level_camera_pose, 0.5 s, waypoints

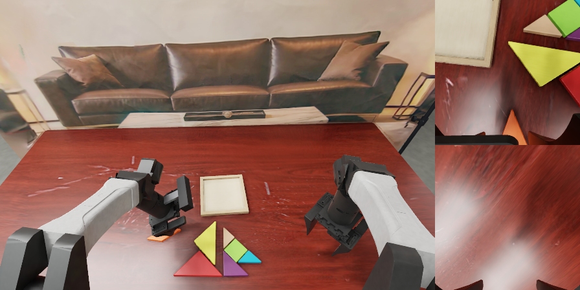R 266 615 283, 7 100 3, 64 -2 -77, 71. L -157 662 362, 44 89 15, 21 6 -98, 57. Camera 702, -1 68 73, 100 1 0
R567654321507600503564498423071 L461666340544589515521506402057

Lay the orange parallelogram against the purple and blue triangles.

L461671339543590510521501402058
